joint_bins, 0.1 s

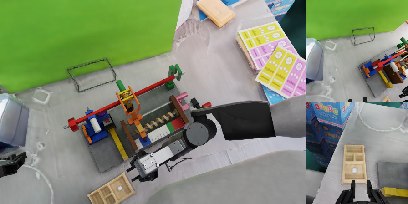R joints 39 37 -94 -98 22 7 22, 208 94 75, -10 79 -61, 98 18 7, 22. L joints -78 108 101 -120 -85 38 -16, 319 347 243, 41 -39 -82, -32 -91 27, 23. Camera 117 64 928, 32 -11 -94, -32 -95 0

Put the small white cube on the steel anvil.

128 126 128 132 128 125 130 78 128 128 128 128 128 128 128 85
